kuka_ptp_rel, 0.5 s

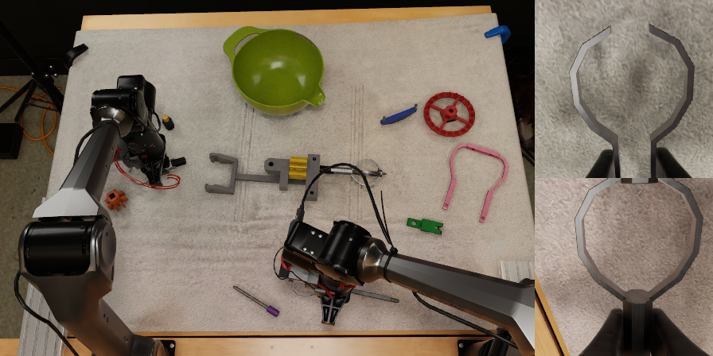R joints 64 89 -55 62 0 -14, 124 -36 61, 0 0 -100, 98 -22 0, 14. L joints 3 107 -73 61 3 -103, 370 290 37, 0 -5 -100, 97 24 -1, 20. Camera -33 17 968, 37 6 -93, 0 -100 -7

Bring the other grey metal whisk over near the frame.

R: PTP_REL {A1 -7.92, A2 -1.65, A3 -5.33, A4 7.15, A5 -0.09, A6 12.35}
R: GRIP(0.0)
L: PTP_REL {A1 0.32, A2 -0.23, A3 -1.22, A4 2.21, A5 0.12, A6 11.77}
L: GRIP(0.0)
